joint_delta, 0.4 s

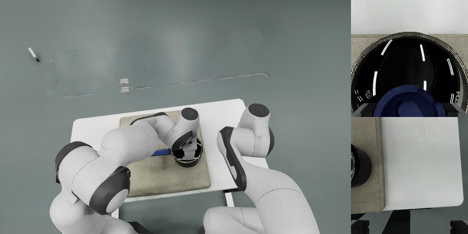R joints -5 -40 -7 -160 -6 119 36, 312 -321 301, -1 0 -100, 1 -100 0, 78. L joints -18 7 -24 -133 7 138 86, 386 -89 192, 0 3 -100, -100 -5 0, 60. Camera -83 -38 1177, 54 0 -84, -4 -100 -2

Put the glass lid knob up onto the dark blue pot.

L498525503508511516488496
